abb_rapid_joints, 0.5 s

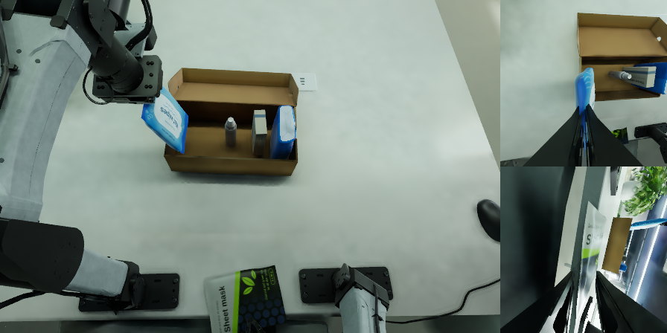R joints 144 128 62 -76 46 58, -77 -23 6, 87 26 -42, 38 17 91, 32. L joints -9 94 101 -82 5 -7, 328 166 232, 23 -12 -97, -6 -99 11, 6. Camera -1 14 699, 38 -6 -92, -3 -100 5
T_ROB_R: MoveAbsJ [144.0,128.3,61.6,-76.4,46.4,58.2], vmax, fine, tool0;
T_ROB_R: g_MoveTo 32.1;
T_ROB_L: MoveAbsJ [-8.6,93.9,100.7,-82.4,4.5,-6.7], vmax, fine, tool0;
T_ROB_L: g_MoveTo 6.4;

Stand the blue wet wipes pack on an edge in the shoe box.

T_ROB_R: MoveAbsJ [143.8,125.8,60.7,-74.0,47.2,57.2], vmax, fine, tool0;
T_ROB_R: g_MoveTo 32.3;
T_ROB_L: MoveAbsJ [-8.4,98.9,95.1,-75.8,6.3,-7.3], vmax, fine, tool0;
T_ROB_L: g_MoveTo 0.0;
